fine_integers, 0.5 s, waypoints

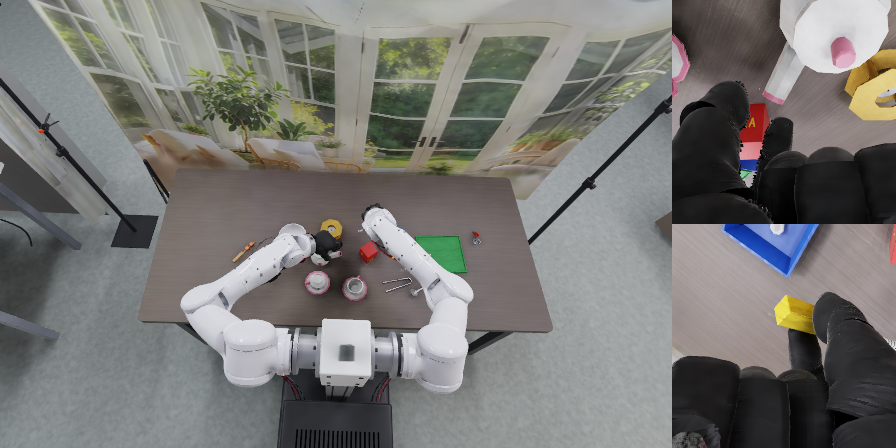R 562 -126 129, -14 8 -99, -98 10 15, 9, tips 17 -131 190, 17 -154 186, -3 -123 118, 10 -123 107, 24 -121 99. L 440 43 115, -25 -35 -90, 91 -41 -10, 25, tips -22 123 196, -20 157 194, -28 122 116, -12 121 111, 6 120 103. Camera -155 36 1408, 49 -1 -87, 2 -100 2
56203,-12643,12885,20604,-22973,-2415,915,1685,-13141,19047,1709,-15404,18555,-256,-12300,11848,998,-12338,10745,2356,-12052,9924,44002,4318,11502,24360,16078,-6217,2524,-2158,12342,19604,-1998,15710,19435,-2752,12239,11644,-1187,12063,11131,614,11957,10343

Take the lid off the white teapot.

56202,-12646,12885,20603,-22976,-2410,0,1652,-13173,19045,1685,-15473,18602,-256,-12300,11848,998,-12338,10745,2356,-12052,9924,46223,7303,11927,22788,17873,-5948,2764,-2141,12358,19597,-1988,15691,19425,-2752,12239,11644,-1187,12064,11131,615,11956,10344
